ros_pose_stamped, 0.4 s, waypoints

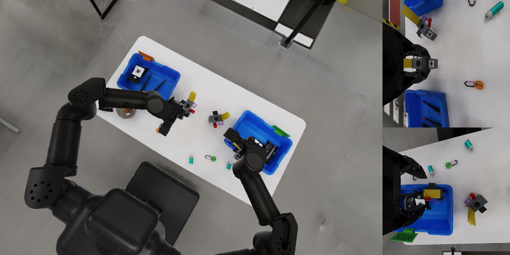R 488 -268 130, 12 -1 -99, 99 -10 12, 84. L 508 101 107, 33 -2 -95, 3 100 -1, 40. Camera 292 -82 1152, 15 9 -98, 52 -85 0
right_pose: {position: {x: 0.4880, y: -0.2678, z: 0.1299}, orientation: {x: 0.742, y: 0.668, z: 0.041, w: 0.047}}
right_gripper: {position: 0.0838}
left_pose: {position: {x: 0.5081, y: 0.1014, z: 0.1070}, orientation: {x: 0.012, y: 0.986, z: -0.007, w: 0.166}}
left_gripper: {position: 0.0400}

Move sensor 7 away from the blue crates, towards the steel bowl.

right_pose: {position: {x: 0.4880, y: -0.2678, z: 0.1300}, orientation: {x: 0.742, y: 0.668, z: 0.041, w: 0.047}}
right_gripper: {position: 0.0846}
left_pose: {position: {x: 0.4891, y: 0.1060, z: 0.1153}, orientation: {x: 0.238, y: 0.956, z: -0.043, w: 0.167}}
left_gripper: {position: 0.0000}
